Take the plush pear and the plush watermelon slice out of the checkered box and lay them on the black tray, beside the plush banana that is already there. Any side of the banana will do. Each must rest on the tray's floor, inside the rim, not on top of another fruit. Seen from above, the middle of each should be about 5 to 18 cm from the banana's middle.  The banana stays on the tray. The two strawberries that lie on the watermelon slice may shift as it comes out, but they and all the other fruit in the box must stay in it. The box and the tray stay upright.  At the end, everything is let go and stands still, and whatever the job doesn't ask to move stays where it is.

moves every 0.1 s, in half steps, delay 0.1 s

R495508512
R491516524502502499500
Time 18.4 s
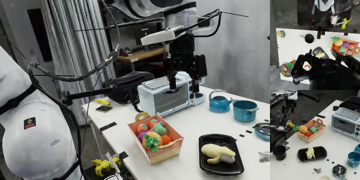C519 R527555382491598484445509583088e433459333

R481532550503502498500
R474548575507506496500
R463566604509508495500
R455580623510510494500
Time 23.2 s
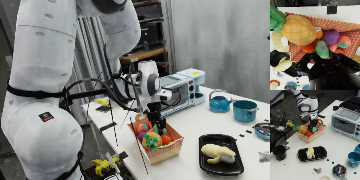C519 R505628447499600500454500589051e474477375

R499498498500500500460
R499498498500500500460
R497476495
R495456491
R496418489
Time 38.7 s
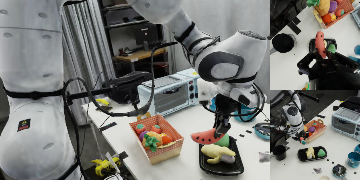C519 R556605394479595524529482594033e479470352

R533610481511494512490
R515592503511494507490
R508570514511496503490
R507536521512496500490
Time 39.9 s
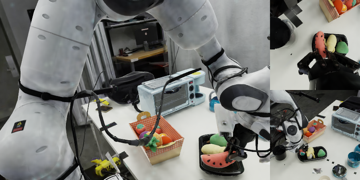C519 R562626390472592528527480594033e496483355

R497494499
R496494500
R496496500
R496496500
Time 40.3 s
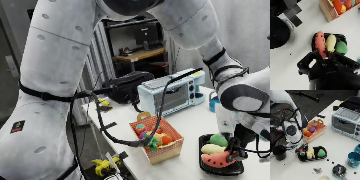C519 R562626390472592529527479594033e496483354

R495498499
R495498499
R494500497
R495500499
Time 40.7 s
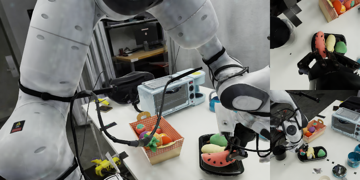C519 R562625390472592529527479594033e495483354

R496500498
hold
hold
hold
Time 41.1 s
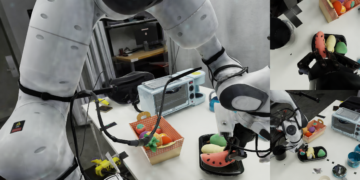C519 R561625390472592529527479594033e495483354

hold
R503518501
R505536501
R506548503
R507558505
R508558507
R511556507
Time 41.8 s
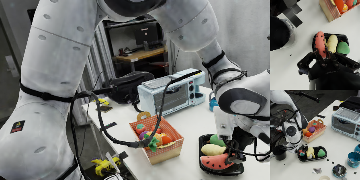C519 R561629389472592528528480594033e496484355

R514542508
R516532507
R516530507502498499514
R516528507502498499511
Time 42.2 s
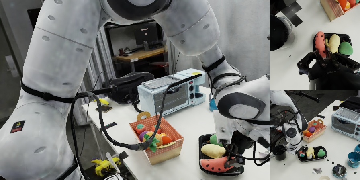C519 R560631389472592528528480594033e498485355

R516528507502498499511
R516526507502498499505
R513520506
R512512505
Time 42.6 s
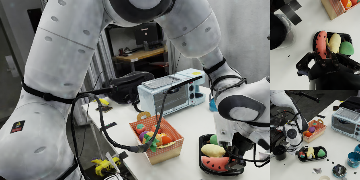C519 R561634390472592528528480594044e499487356

R511482496
R509456488
R510428481
R506406474
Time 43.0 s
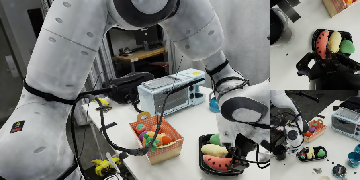C519 R564634390473592529528479594044e500488356

R504386467499498503512
R504376463498498504512
R511364459496498505531
R516356459496500505522
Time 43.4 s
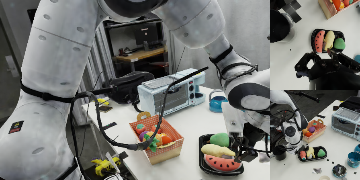C519 R569622388474592531527476593056e496483353

R513372463494500506532
R509390467494502506523
R497428474492502507513
R486460480492502507500
